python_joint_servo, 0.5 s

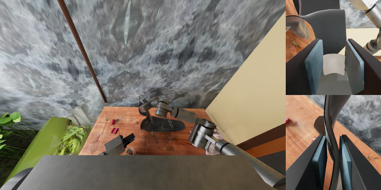R joints 151 -101 17 67 29 -64 -146, 551 -7 284, 55 40 -74, 65 -76 8, 13. L joints -60 -76 147 -118 38 3 -108, 279 69 283, 57 -82 -4, 0 -5 100, 24. Torso joints 324. Base. Camera 69 1 823, 76 0 -65, 0 -100 0
right.servo_j([2.644, -1.761, 0.298, 1.178, 0.508, -1.113, -2.553])
right.gripper.move(0.013)
left.servo_j([-1.042, -1.329, 2.568, -2.064, 0.658, 0.050, -1.880])
left.gripper.move(0.024)
torso.move(0.324)
base.move(0.000, 0.000, 0.000)

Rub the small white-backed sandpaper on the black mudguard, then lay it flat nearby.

right.gripper.move(0.000)
left.servo_j([-0.819, -1.883, 2.339, -1.847, 0.778, -0.160, -1.653])
left.gripper.move(0.000)
